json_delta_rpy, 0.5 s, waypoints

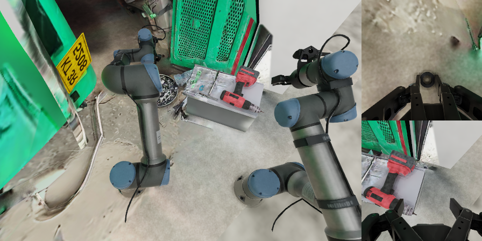R 378 -368 402, 47 -1 -88, -1 -100 0, 88. L 836 295 14, 27 -1 -96, -5 -100 0, 30. Camera -160 46 1068, 45 2 -89, 6 -100 0

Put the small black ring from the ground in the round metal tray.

{"left": {"position": {"x": -2.3, "y": 0.0, "z": 17.7}, "rotation": {"roll": 0.0, "pitch": -0.1, "yaw": 0.0}, "grip": 0.00}}
